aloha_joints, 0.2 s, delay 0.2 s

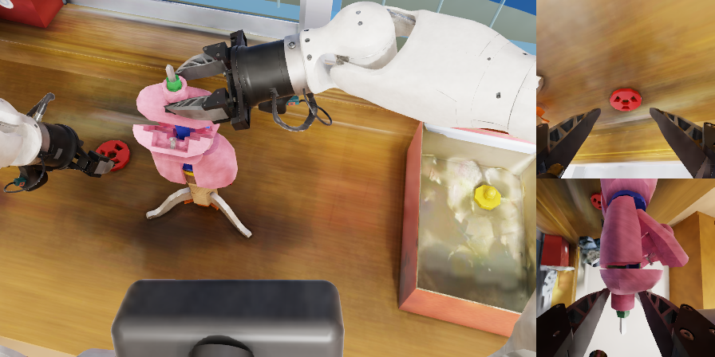R joints 15 -54 -25 -92 -92 6 -40, 424 108 338, -4 96 -27, -100 -5 -3, 47. L joints -29 -51 86 -84 67 0 18, 499 319 58, 43 -26 -87, 52 85 0, 82. Camera 0 -25 854, 49 2 -87, 2 -100 -1
[-0.499, -0.887, 1.501, -1.473, 1.168, -0.005, 0.308, 0.99, 0.255, -0.935, -0.436, -1.597, -1.597, 0.106, -0.695, 0.57]

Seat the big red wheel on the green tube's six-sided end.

[-0.499, -0.887, 1.501, -1.473, 1.168, -0.005, 0.308, 1.00, 0.261, -0.922, -0.438, -1.601, -1.600, 0.105, -0.706, 0.61]
